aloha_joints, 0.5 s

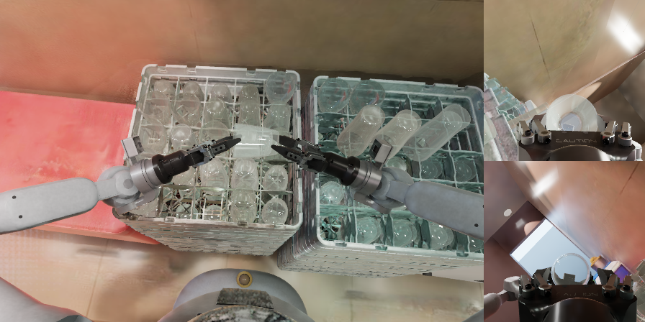R joints -141 -33 68 103 131 18 -65, 417 -40 969, 22 95 22, 68 2 -73, 74. L joints 149 24 -79 -113 -133 -12 51, 417 38 972, 38 -90 22, -53 -1 85, 75. Camera 124 6 1590, 36 3 -93, 8 -100 0
[2.609, 0.413, -1.386, -1.972, -2.330, -0.208, 0.883, 0.74, -2.460, -0.569, 1.181, 1.799, 2.291, 0.310, -1.126, 0.74]

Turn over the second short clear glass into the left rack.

[2.610, 0.413, -1.386, -1.969, -2.332, -0.207, 0.883, 0.34, -2.468, -0.568, 1.194, 1.809, 2.284, 0.312, -1.113, 0.16]
